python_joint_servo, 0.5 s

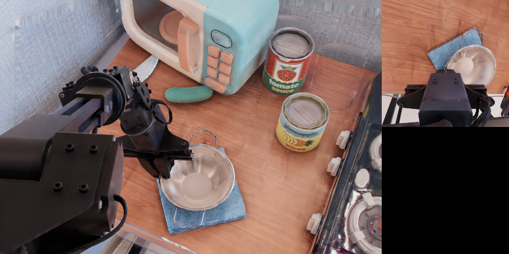R joints 19 8 32 -18 52 20, 265 44 50, 4 -25 -97, 15 -96 25, 7. Camera -2 -101 585, 52 21 -83, 37 -93 0
arm.servo_j([0.328, 0.147, 0.564, -0.319, 0.901, 0.352])
arm.gripper.move(0.007)

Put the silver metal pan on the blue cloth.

arm.servo_j([0.333, 0.179, 0.573, -0.326, 0.876, 0.379])
arm.gripper.move(0.028)
